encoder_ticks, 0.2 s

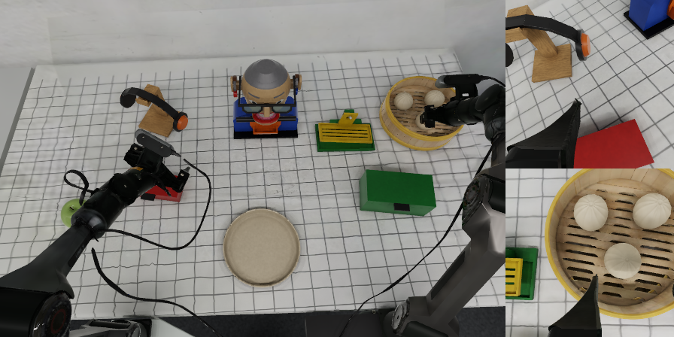R joints -25 123 -102 16 49 -34, 497 -485 104, 46 0 -89, 2 -100 1, 76. L joints -7 86 -46 -41 11 65, 389 220 128, 68 -20 -71, -48 -85 -22, 99. Camera 4 3 857, 44 1 -90, -3 -100 -3
1761,3448,887,2232,2610,1657,76,1965,3027,1526,1579,2173,2785,99

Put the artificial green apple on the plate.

1761,3448,887,2232,2610,1657,74,2021,2997,1539,1696,2248,2735,100
